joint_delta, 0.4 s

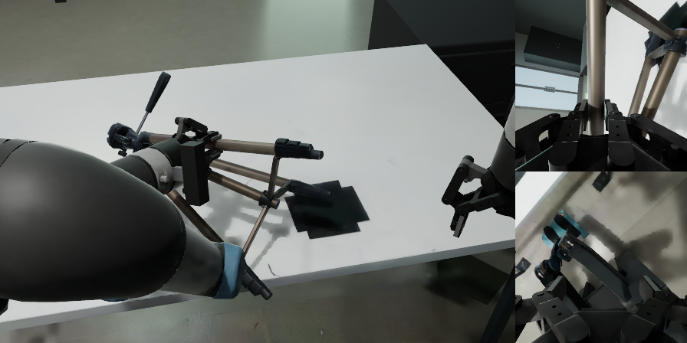R joints -204 -117 115 -89 -89 19, 331 -246 314, 2 1 -100, -67 -74 -2, 85. L joints -199 -53 107 -214 -110 82, 711 51 213, 72 -62 -31, -39 0 -92, 19. Camera -65 107 804, 75 -13 -64, -17 -99 0

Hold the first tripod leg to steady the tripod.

L504482497520495537481
